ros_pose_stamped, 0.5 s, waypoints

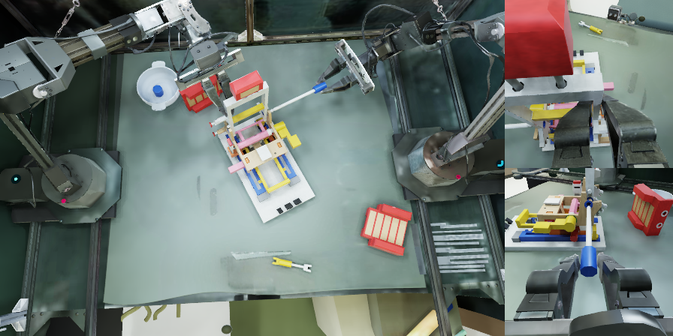R 205 -179 107, -37 86 -35, 92 40 1, 18. L 103 62 209, -77 -35 -54, -40 92 -2, 8. Camera -204 20 861, 26 -1 -97, -6 -100 -1
right_pose: {position: {x: 0.2051, y: -0.1788, z: 0.1072}, orientation: {x: -0.447, y: -0.688, z: -0.315, w: 0.476}}
right_gripper: {position: 0.0180}
left_pose: {position: {x: 0.1029, y: 0.0618, z: 0.2089}, orientation: {x: 0.177, y: -0.859, z: 0.106, w: 0.470}}
left_gripper: {position: 0.0078}

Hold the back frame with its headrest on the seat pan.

right_pose: {position: {x: 0.2036, y: -0.1789, z: 0.1093}, orientation: {x: -0.447, y: -0.687, z: -0.320, w: 0.475}}
right_gripper: {position: 0.0000}
left_pose: {position: {x: 0.1047, y: 0.0623, z: 0.2019}, orientation: {x: 0.176, y: -0.852, z: 0.094, w: 0.483}}
left_gripper: {position: 0.0000}
